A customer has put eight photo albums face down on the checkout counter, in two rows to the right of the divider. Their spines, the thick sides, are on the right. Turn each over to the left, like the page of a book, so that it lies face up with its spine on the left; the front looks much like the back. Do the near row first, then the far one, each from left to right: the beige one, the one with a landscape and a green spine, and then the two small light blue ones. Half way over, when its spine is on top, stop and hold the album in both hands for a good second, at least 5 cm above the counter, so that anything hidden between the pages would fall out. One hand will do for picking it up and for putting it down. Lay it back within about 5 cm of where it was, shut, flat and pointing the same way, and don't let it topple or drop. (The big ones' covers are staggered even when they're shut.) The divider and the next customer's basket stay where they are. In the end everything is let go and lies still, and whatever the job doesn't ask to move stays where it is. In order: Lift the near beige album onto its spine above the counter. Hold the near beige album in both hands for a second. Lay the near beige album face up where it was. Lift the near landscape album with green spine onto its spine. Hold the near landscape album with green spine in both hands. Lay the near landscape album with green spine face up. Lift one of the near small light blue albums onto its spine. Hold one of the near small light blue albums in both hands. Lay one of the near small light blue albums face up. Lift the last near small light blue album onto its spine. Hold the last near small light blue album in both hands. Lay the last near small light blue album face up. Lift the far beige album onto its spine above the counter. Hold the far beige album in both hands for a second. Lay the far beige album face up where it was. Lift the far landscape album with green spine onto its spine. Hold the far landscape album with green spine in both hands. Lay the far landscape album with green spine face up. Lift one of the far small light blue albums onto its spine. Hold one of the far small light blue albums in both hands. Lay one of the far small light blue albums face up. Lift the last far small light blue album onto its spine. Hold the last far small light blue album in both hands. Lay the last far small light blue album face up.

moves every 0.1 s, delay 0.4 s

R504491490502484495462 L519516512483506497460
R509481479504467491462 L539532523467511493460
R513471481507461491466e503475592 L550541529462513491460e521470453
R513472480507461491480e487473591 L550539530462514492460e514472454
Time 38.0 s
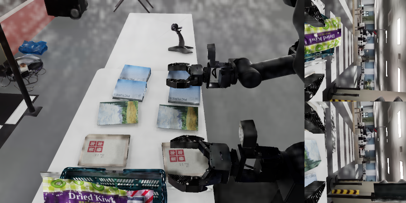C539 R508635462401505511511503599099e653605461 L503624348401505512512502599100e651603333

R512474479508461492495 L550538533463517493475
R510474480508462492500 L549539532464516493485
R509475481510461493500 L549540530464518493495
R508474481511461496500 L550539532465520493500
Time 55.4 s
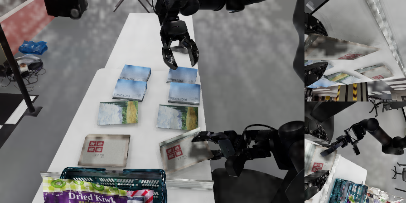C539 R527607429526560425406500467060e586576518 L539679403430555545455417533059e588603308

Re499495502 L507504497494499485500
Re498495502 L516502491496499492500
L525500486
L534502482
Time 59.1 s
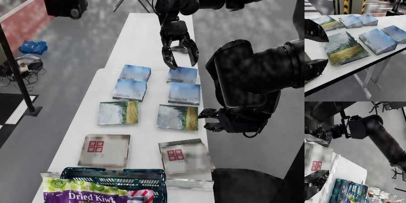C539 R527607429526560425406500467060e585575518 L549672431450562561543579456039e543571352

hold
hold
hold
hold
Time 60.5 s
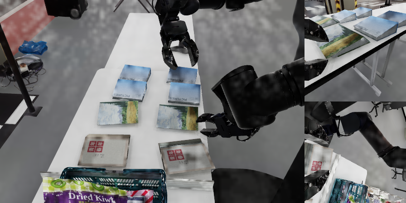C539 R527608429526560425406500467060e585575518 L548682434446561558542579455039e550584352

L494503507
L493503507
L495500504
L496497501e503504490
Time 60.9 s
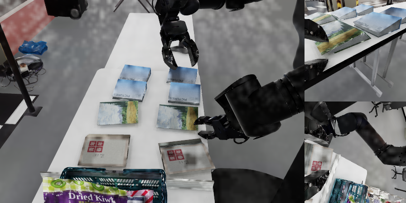C539 R527608429526560425406500467060e585575518 L546685437446561558542579456039e554589352

L500500500500500500500
L500500500500500500500
L503501501
L500499502
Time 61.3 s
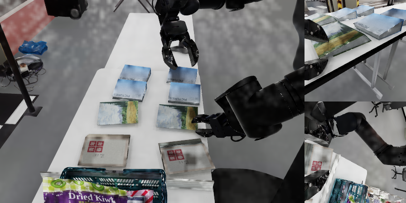C539 R527608429526560425406500467060e585575518 L544685439446561557542579455038e554589351

L502500501
L503500501
L502500501
hold
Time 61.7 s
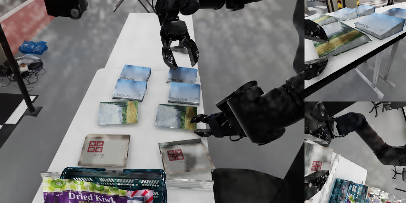C539 R527608429526560425406500467060e585575518 L543685439445561557541579455038e555590350

hold
hold
hold
L499496501
L498491503500500498500
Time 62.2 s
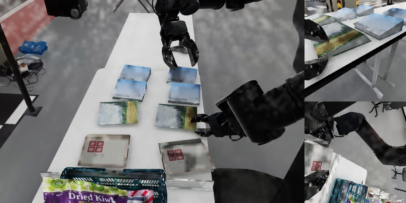C539 R527608429526560425406500467060e585575518 L544685439446561557541579455038e555590350

L496484502503500501500
L494478500507500506500e505506481
L496478498507500507500e509511478
L501482496507499505500
L501488500505499503500
L500496500
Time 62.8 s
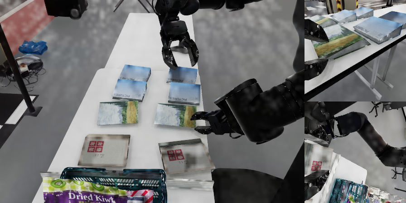C539 R527608429526560425406500467060e585575518 L543680440445559560540581457038e554589348

L499498500
hold
hold
hold
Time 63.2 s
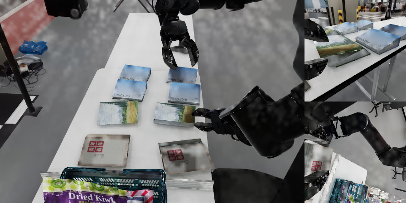C539 R527608429526560425406500467060e585575518 L542674439441551563535586464038e556592342

hold
L500502503498494503490
L501505505496487505490
L507508508496484505492
L505509506495484505500
L500511506496489502500
L495512505498493500500
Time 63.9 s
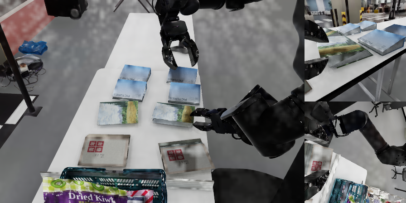C539 R527608429526560425406500467060e585575518 L541674439436549559534587464034e560595345

L492513501499496500500
L493513502
L494508501499500499471
L499505498499500499471
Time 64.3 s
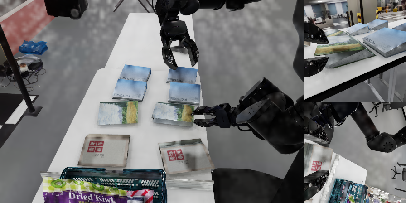C539 R527608429526560425406500467060e585575518 L541676443423547543534588467029e575606354

L502502497499500500480
L504502496499500499489e508504495
L504498496499500499490e507504493
L506497495499499498490
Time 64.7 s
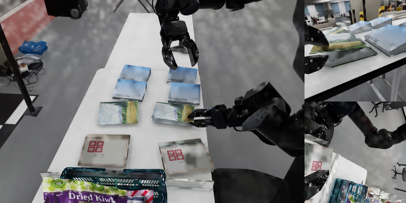C539 R527608429526560425406500467060e585575518 L539679444423547542535588467016e580608354

L503489494509495497490
L500483493519492497491
L499482490524490494492
L499481490525490493495
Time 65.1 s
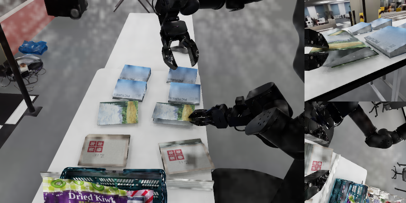C539 R527608429526560425406500467060e585575518 L539677443422547542535588467010e583610350

L499480490527492491500
L499479491529494491500
L497476491530494491500
L495474492530494491499
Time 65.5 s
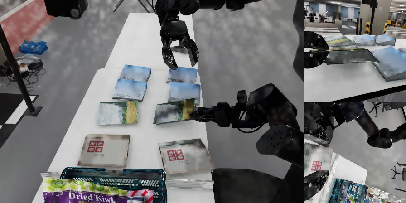C539 R527608429526560425406500467060e585575518 L538668440419537546542591500003e590612340

L495473489530496491499
L496474485530497491499e496490469
L497475478529499491499e489484464
L498474475528503492499
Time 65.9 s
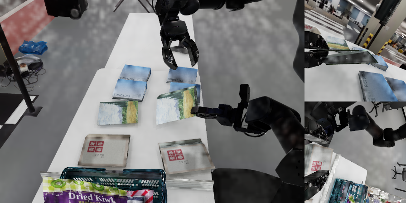C539 R527608429526560425406500467060e585575518 L538661437420529552551579535002e596612327

L501478460524509493499
L503483448520515493499
L503488439517517495499e486463455
L503487438517518496499e485469468
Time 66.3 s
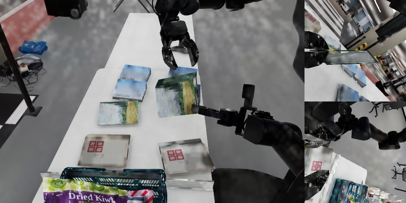C539 R527608429526560425406500467060e585575518 L537649429422514562560545566002e596606310

L505489438516520495499
L504490436516519495499
L504491436516518496499
L505492437515518496499
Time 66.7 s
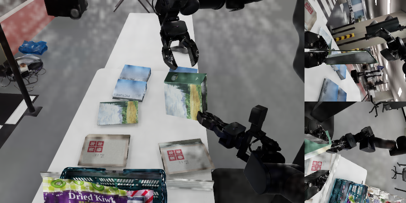C539 R527608429526560425406500467060e585575518 L540642407441500581579519558002e594595295

L505497464508511499499
L505499486503505501499
L502500498
hold
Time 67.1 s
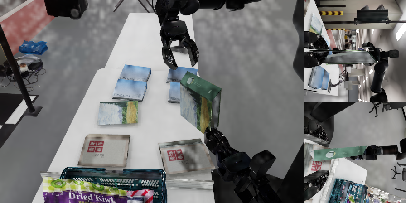C539 R527608429526560425406500467060e585575518 L541638385461485591592502540002e591591292

hold
hold
L500498500
hold
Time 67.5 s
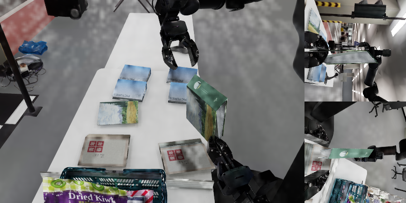C539 R527608429526560425406500467060e585575518 L543638378467481592594500533002e589593294

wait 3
R506510487500500500508
R511521475500500500508
R517527467500498499506
R516527467
R516526467 Le509500497
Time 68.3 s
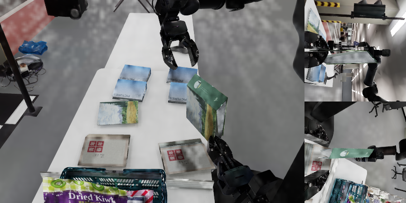C539 R527609428525561424405499468062e585576517 L543637378467480592594500533002e589593294

R517526467 Le511501496
R512517478499499499460
R508508490499499499460
R502503497500500500460
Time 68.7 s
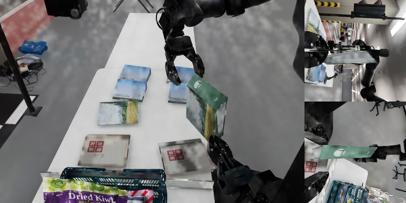C539 R532619415526561425406499467068e585581514 L542638379468480593594500533002e590593294

R502503497500500500477
R501502497500500500487 L502500501e509501497
R500501498500500500487 L502500502e508500498
R500500498500500500487 L502499501500501500514
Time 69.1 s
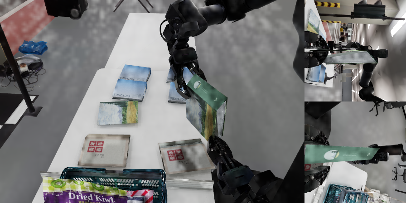C539 R535624410527560425406500466032e585584511 L542637378466480592594500534002e592593294

R500500498 L502499500500501500507
R500500498 L505501490500501500505
R499500498 L508503482
R498501499 L508499481492500497540
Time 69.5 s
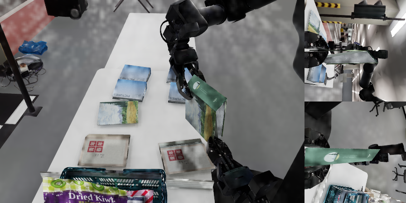C539 R535624409527560425406500466032e585584511 L542638378467481592594500534003e593593293

L507495485483499493540e512448455
L502480493477499492540e514422447
L497480500485499495531
L497471504483500495520
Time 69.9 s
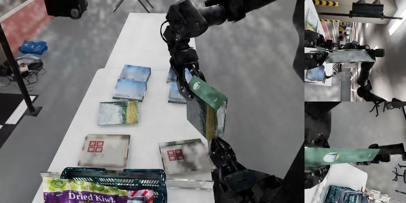C539 R535624409527560425406500466031e584584511 L545637374468484593595500533016e595587289

L500473506473500490510
L498461505471500491500
L500469508483501495500
L501472508483502495500
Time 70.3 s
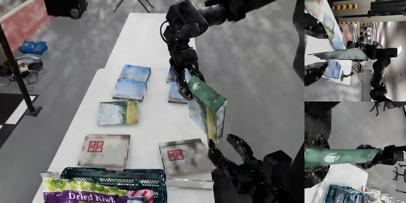C539 R535624409527560425406500467030e584584511 L546632372467509594594499533058e599566275

L501487501485501494500
L501472505481502495500
L501476504472500490500
L501465510467503491500
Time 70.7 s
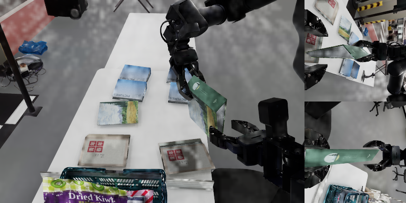C539 R535624409527560425406500466030e584584511 L547622374470543585594499534064e607542269

L500487515476504495500e435539509
L499505518484505499500e438541514
L494518521494504501500e455534515
L492528518
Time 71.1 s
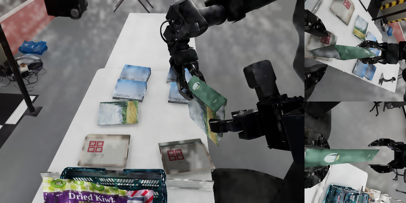C539 R535624409527560425406500466030e584584511 L546616376475567570593496537064e606538269

L496522509499500498460
L500512501499500498460
L499505497498499499462
L501504498499499499480
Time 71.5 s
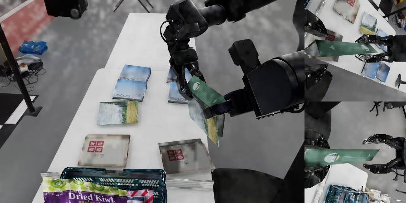C539 R535624409527560425406500466030e584584511 L544618385479578559594501533064e587551273

L502503498499500498487
L503503498500500498487
L503502498500500498487
L503502498
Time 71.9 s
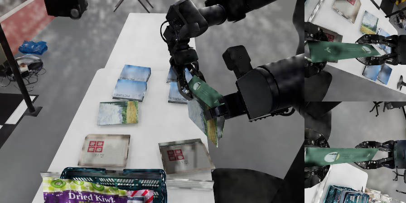C539 R535624409527560425406500466030e585584511 L543622387478578558594501534031e583556276

L503502497
L503502498
L503502498
L503502498
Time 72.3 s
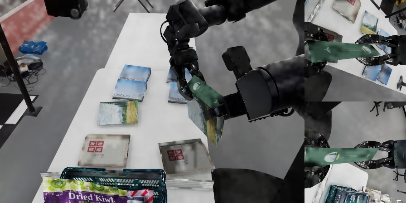C539 R535625409527561425406500466030e585584511 L543623387478578559594501534031e583556276

L503502498
L503502498
L502502499
L502501499
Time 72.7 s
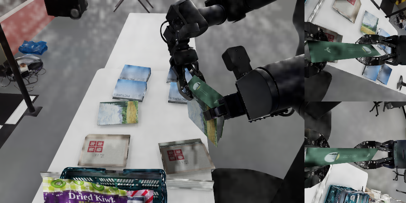C539 R535624409527560425406500466029e585584511 L543623387479578559594501534031e583556276

L502501499
L502501499
L502501499
L502501499
L502501499
L502501499
L502501499
L502501499
L502501499
L502501499
L502501499
R499500500500501500540 L502501499
R499500500500501500540 L502501499
R500502502501500499532
R503505502501500498514 L495497501
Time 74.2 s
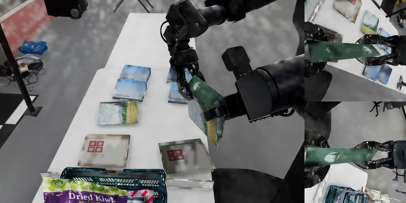C539 R535624409527560425406500466029e584584511 L543623387479578559594500534031e583556276

R502505502 L495497501
R502504502 L495498501
R501503502 L497498501
R501502501 L498499500
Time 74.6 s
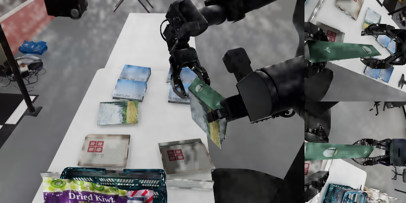C539 R535623408526560424406499466067e584584511 L545624387481579558594498533031e583556276

R496490514
R491478528
R483471535 L499503508502496497490
R483471534 L498506517504492494490
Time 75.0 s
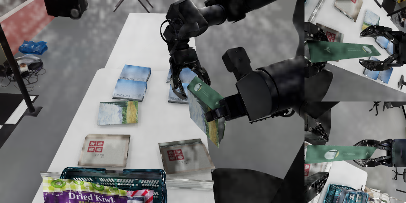C539 R535624409526560424406500467068e585584511 L544623387480579558594499534031e583556276

R484471534 L498512529508486489490
R484471534 L497517536511481486490
R489482521 L498520539512480485490
R494493507 L499520539512480484490
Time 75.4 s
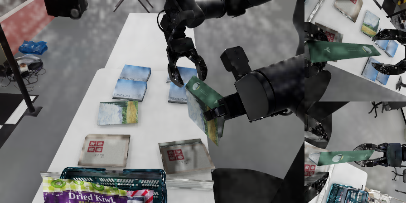C539 R532616419528560425406501466068e585579515 L543623389479578559593497537031e582558277

R499498500 L499519540512480484490
L499519539511480484490e494532524
L500520540511480484490e496532526
L500520539511480485490
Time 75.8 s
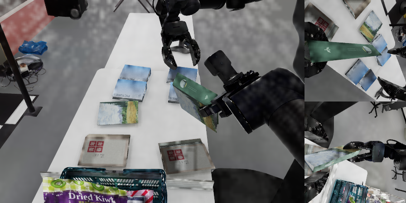C539 R528608430527560425406501467068e586574519 L541629406476571566574470560031e577572285

L501520539511481485490
L500520540512481484490
L499520540512480484490
L500520540511480485490
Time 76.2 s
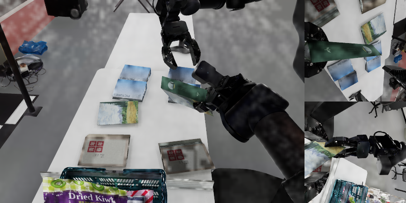C539 R528608430527560425406500467068e586574519 L539635423469565569545446571031e576586296

L499518540511480485490e516531545
L499518540512480485490e517527547
L500524538511481486490
L502530536510483487490
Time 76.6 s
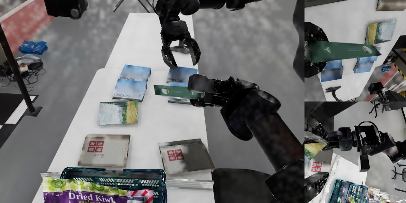C539 R528608430527560425406500467068e586574519 L537642439462561570511428568031e582601311

L501533523506489491490
L501533511502495495490e501503516
L500534502e494499506
L501532502
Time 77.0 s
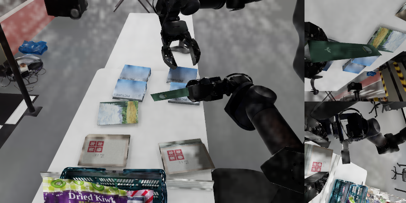C539 R528608430527560425406500467068e586574519 L536650455455557568479419554031e588610328

L502526500500500500514
L504519499500500500511
L506519499500501500521e497499500
L507523498500501499515e495499500
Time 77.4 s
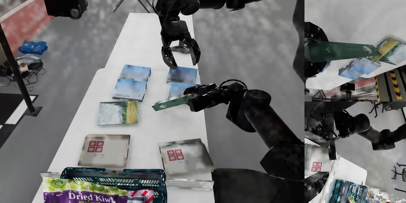C539 R528608430527560425406500467068e586574519 L535663457454558567473418551031e590612335

L505525497499501500522
L504526497499501500515
L504526499500501500517
L504526500500500499511
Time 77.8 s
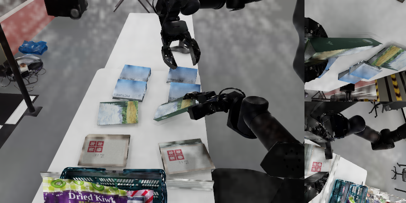C539 R528608430527560425406500467068e586574519 L536671457454557568472418550050e591613336

L505519498495499494509
L505511496490498490505e488497507
L504504496490498489500e485496507
L506505495490499490500
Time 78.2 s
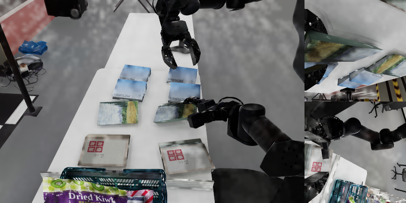C539 R528608430527560425406500467068e586574519 L536680456453557568473418550069e590612338

L513503485494499494500
L519501475
L524503469
L525501473
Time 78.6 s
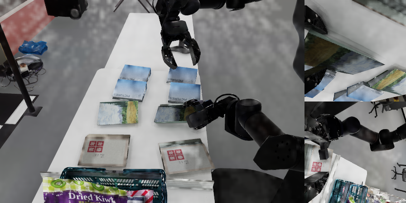C539 R528608430527560425406500467068e586574519 L538684453461573557460431561073e588612338

L517501484
L509501496
L504501501
L504501500
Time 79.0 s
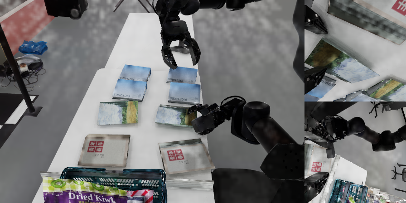C539 R528608430527560425406500467068e586574519 L543684443461574555458433561074e589612332

L504501500
L504501500
L502501500
hold
hold
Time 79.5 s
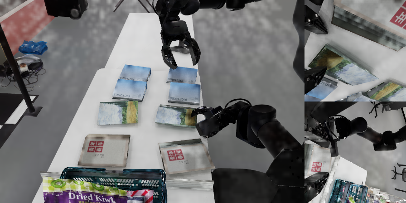C539 R528608430527560425406500467068e586574519 L546684441462574555458433561074e591612329

R506512508497519493469 L498479497499510504500
R511523517494538486469 L495458493497519508500
R520535526495544481476 L484440490497524513507
R523535524495543481491 L484435491498527515507
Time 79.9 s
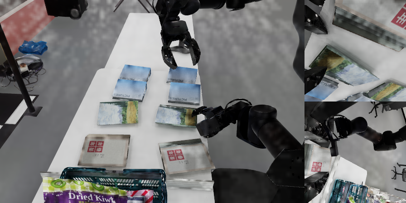C539 R528608430527560425406500467068e588573520 L546684441462574555458433561074e590611327

R525536523494543481500 L482431487499529517506
R527538523494543480500 L482429485499531518500
R529541523493543479500 L479428484499532519500e456437468
R531541522491543479500 L477428483499533520500e460433475
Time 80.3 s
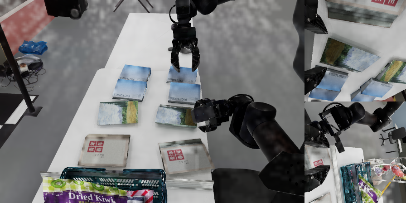C539 R529615436492550414403517519039e605562529 L545668437470573562485433572077e580603317

R530538521487544482500 L478439481500534521500
R527536520486544485500 L477449481502533521500
R527538520484544487500 L475466479502532522500
R525536519482544489500 L475475480504532522500
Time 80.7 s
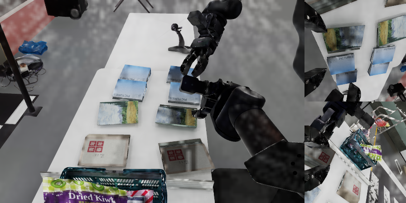C539 R535629447445548431447544573038e611540534 L539638430486568572541438566080e563580302

R525537521481545492500 L478487480505532520500
R524536521481546495500e566573455 L478493480505531520500e494480499
R524537521481545496500e567567440 L481499480505531519500e494486501
R521536524481546498500 L482502479506532519500
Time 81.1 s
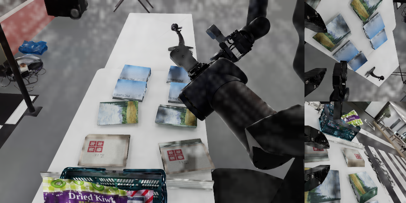C539 R542642457418546466507566575038e624559529 L532623423505562578584455530080e556562298

R520536525482546500500 L481504480507532519500
R519535523482546501500 L481505480507532519500
R518537523483546504500 L487504488503517511500
R516539523484546507500e518524403 L493503496500503502500
